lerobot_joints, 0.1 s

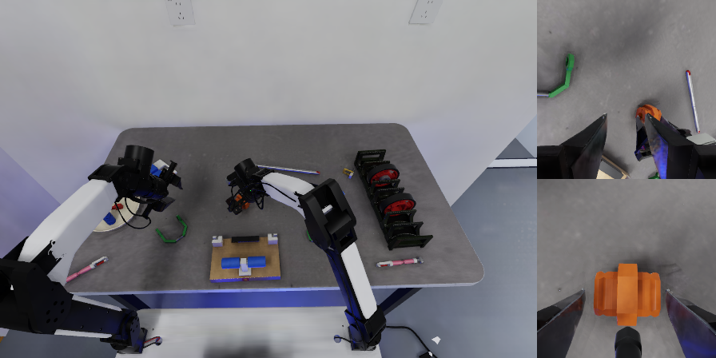R joints 38 128 97 -30 -3 -4, 428 30 37, 34 33 -88, 67 -75 -2, 72. L joints -9 82 70 -46 9 -68, 352 216 185, 47 -24 -85, 70 -49 52, 35. Camera -126 -53 815, 64 -1 -76, -1 -100 0
{"right_j1.pos": 38.4, "right_j2.pos": 127.8, "right_j3.pos": 96.9, "right_j4.pos": -29.9, "right_j5.pos": -3.0, "right_j6.pos": -4.5, "right_grip.pos": 82, "left_j1.pos": -8.5, "left_j2.pos": 81.8, "left_j3.pos": 69.7, "left_j4.pos": -46.1, "left_j5.pos": 9.0, "left_j6.pos": -67.6, "left_grip.pos": 40}

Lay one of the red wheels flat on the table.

{"right_j1.pos": 38.3, "right_j2.pos": 127.4, "right_j3.pos": 96.5, "right_j4.pos": -29.5, "right_j5.pos": -3.0, "right_j6.pos": -4.5, "right_grip.pos": 83, "left_j1.pos": -8.5, "left_j2.pos": 81.8, "left_j3.pos": 69.7, "left_j4.pos": -46.1, "left_j5.pos": 9.1, "left_j6.pos": -67.6, "left_grip.pos": 41}
